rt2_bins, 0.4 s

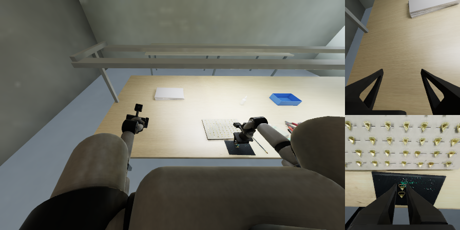R 433 -395 24, 9 1 -100, 3 -100 0, 22. L 534 292 144, 74 13 -66, -3 -98 -22, 89. Base. Camera 64 63 680, 70 0 -72, 0 -100 1

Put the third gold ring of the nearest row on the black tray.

0 135 151 139 127 131 129 191 128 128 128 128 128 128 2 128 128 128
